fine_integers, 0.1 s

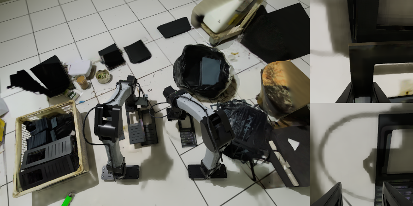R 279 -76 71, -5 -2 -100, 5 -100 2, 44. L 352 180 61, -4 1 -100, -99 -16 4, 19. Camera -85 28 963, 47 1 -88, -1 -100 -2
27890,-7560,7125,31215,755,-751,4424,35240,18000,6109,23755,-20254,-625,1921

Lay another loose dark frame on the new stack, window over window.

27540,-9173,8117,31375,1192,-230,4494,34722,15617,7608,23801,-20486,-145,568
